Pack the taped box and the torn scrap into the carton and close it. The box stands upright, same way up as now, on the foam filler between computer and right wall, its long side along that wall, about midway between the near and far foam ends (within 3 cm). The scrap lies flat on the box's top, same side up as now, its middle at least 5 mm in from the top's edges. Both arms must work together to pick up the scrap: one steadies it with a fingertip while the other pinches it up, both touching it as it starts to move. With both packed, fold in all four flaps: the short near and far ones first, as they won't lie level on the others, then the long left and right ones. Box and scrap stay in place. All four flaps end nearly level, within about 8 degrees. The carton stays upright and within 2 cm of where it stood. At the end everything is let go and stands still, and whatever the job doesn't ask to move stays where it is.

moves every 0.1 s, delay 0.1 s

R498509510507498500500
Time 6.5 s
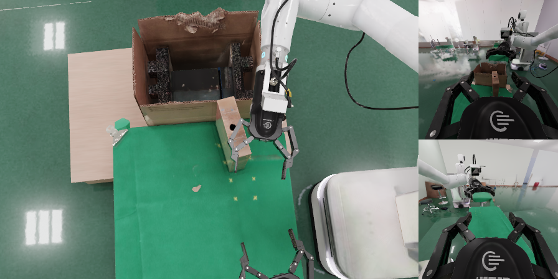C576 R525709279485509402401496515100e590708384 L528705254474510596596507526099e604705154

R495518521515496501500
R492520527518496502500
R493519526517495502500
R493519526517495501500e477456502
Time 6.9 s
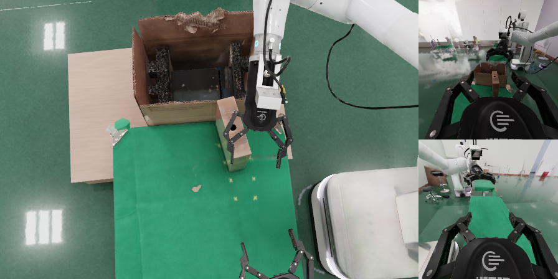C576 R524717287490528405401493508100e582699384 L528705254474510596596507526099e604705154

R493518525518495501500e482445505
R492516527518496502500
R491515527517496502500
R491516526517496501500
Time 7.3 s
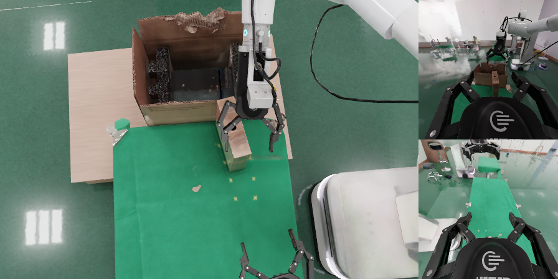C576 R522726297497552415400492499100e574680384 L528705254474510596596507526099e604705154

R491516525517496501500
R492516525517495502500
R492517525518495502500
R492518524518496501500
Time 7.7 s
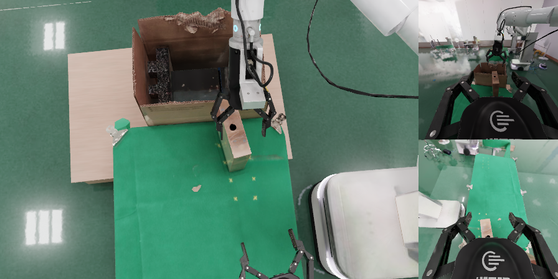C576 R519734308501571430401492490100e568662378 L528705254474510596596507526099e604705154

R493519525518495501500
R493521527518495501500
R493520526518495501500
R495512515510497501500
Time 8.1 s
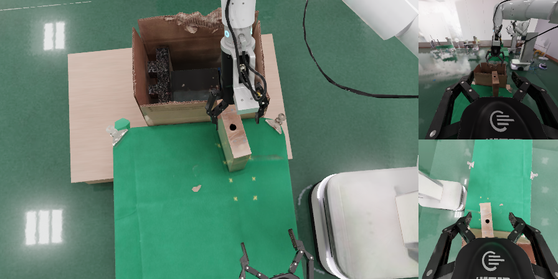C576 R517743319505587450402495482100e562654370 L528705254474510596596507526099e604705154

R496510513509497501500
R496513517511497501500e494488485
R496512516511497501500e494487484
R496505508506498500500
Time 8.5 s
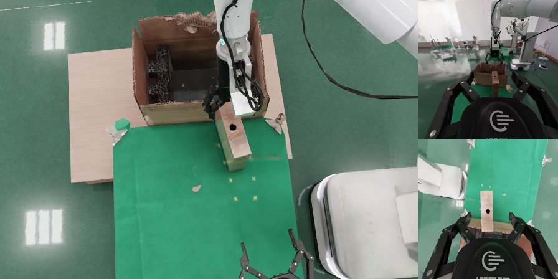C576 R515748325505593464403497477100e559650365 L528705254474510596596507526099e604705154

R497504506505498500500
R499507508506499500500
R499508509506499500500
R497505507505498501500
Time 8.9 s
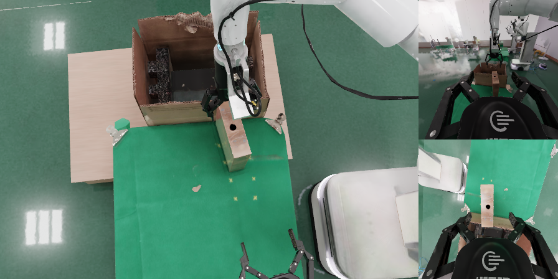C576 R514750328506596472403499475100e558648361 L528705254474510596596507526099e604705154

R498505506504499500500
R499504506504499500500
R499505507504499500500e499492491
R499505506504499500500e499491491
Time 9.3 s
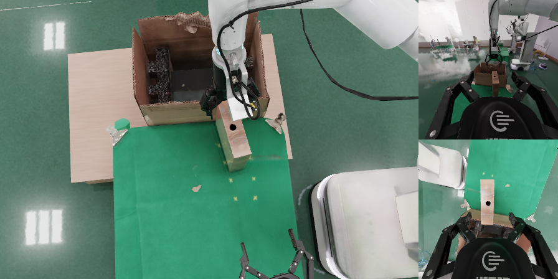C576 R514752331506597478404500473100e557647359 L528705254474510596596507526099e604705154

R498501502
hold
hold
hold
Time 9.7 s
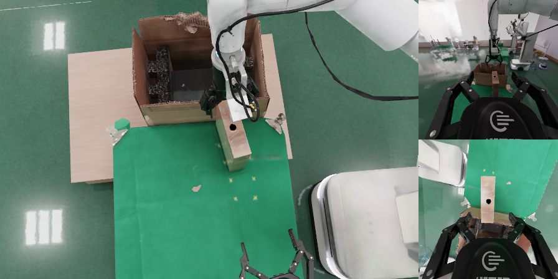C576 R513753332506598480404501473100e557646357 L528705254474510596596507526099e604705154

R501514504499501500493
R502529507498501500493
R504523507499501499494
R504521506499501499491
R502522505498501500492
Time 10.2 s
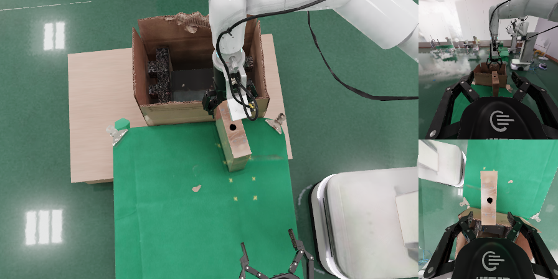C576 R514761334506597479404500474092e557650360 L528705254474510596596507526099e604705154

R504523506499501499494
R502519503
R501516501
R501513501
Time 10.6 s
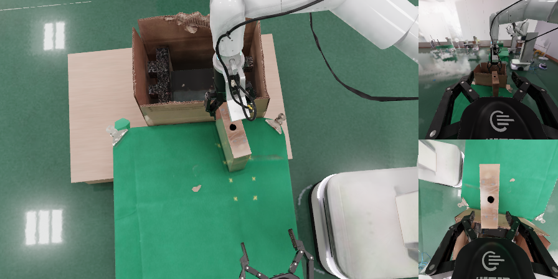C576 R515769335507597477403501475086e557654363 L528705254474510596596507526099e604705154

R501509501
R501507501
R501508501
R501509501
